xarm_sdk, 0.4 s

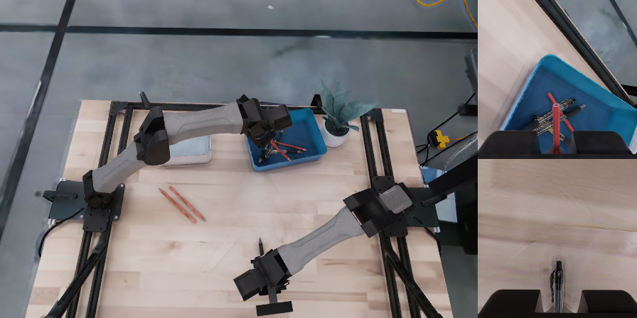R -177 -52 12, 1 -2 -100, -13 99 -2, 8. L 188 -67 107, 46 -11 -88, 61 -67 41, 5. Camera -309 47 1031, 42 -2 -91, 1 -100 3
right.set_servo_cartesian([-177.1, -52.2, 12.3, -178.8, 0.4, -172.6])
right.set_gripper_position(92)
left.set_servo_cartesian([188.0, -67.5, 107.0, 155.0, -14.2, 48.8])
left.set_gripper_position(62)

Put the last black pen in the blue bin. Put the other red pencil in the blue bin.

right.set_servo_cartesian([-175.2, -55.6, 19.3, -177.7, 0.6, -172.8])
right.set_gripper_position(0)
left.set_servo_cartesian([219.1, -81.7, 61.0, 150.1, -14.3, 51.1])
left.set_gripper_position(0)
